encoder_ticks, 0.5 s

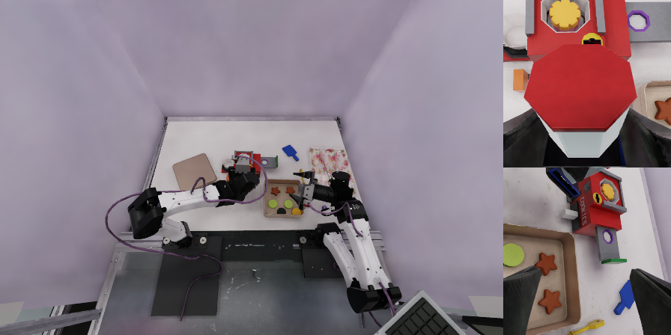R joints 7 33 36 -37 -55 -67, 180 -165 223, 40 86 -32, 79 -14 60, 82. L joints -63 83 52 -14 -46 -40, 259 39 151, 87 -11 -48, -8 -99 7, 63. Camera -164 14 945, 51 -1 -86, 0 -100 1
2123,2422,2461,1626,1428,1288,82,1334,2989,2643,1888,1523,1595,63

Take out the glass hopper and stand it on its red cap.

2343,2377,2396,1746,1618,1129,83,1433,3048,2870,1583,1838,1486,43
